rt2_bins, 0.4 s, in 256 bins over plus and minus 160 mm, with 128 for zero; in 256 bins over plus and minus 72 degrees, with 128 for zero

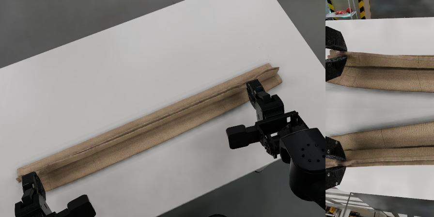R 400 -407 64, 79 -21 -57, 58 0 81, 9. L 413 224 65, 79 0 -62, -62 0 -79, 9. Camera 124 -4 953, 33 -16 -93, -43 -90 0

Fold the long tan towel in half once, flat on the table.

0 128 128 127 128 128 128 255 127 128 127 128 128 128 255
